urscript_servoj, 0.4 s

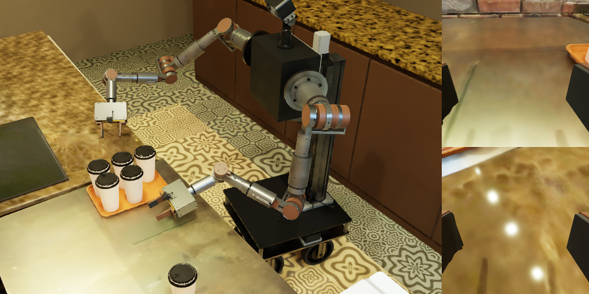R joints -42 68 88 -52 60 85 -69, 807 -233 94, 23 66 -71, 95 -32 1, 72. L joints -97 -81 120 -107 -132 -60 120, 754 308 62, 97 9 -24, 10 -99 1, 72. Torso joints 465. Base. Camera 1060 1735 1338, -31 -77 -56, -93 37 0
servoj([-0.7316, 1.1834, 1.5355, -0.9087, 1.0475, 1.4843, -1.1990]) # right
rq_move(1) # right
servoj([-1.7004, -1.4190, 2.0937, -1.8725, -2.3028, -1.0436, 2.0979]) # left
rq_move(1) # left
set_torso([0.465])
set_base([0.000, 0.000, 0.0000])

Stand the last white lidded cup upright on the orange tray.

rq_move(0) # right
servoj([-1.6114, -1.3091, 1.7567, -1.7912, -2.2022, -1.1700, 1.8878]) # left
rq_move(0) # left
set_base([0.000, 0.000, 0.0004])
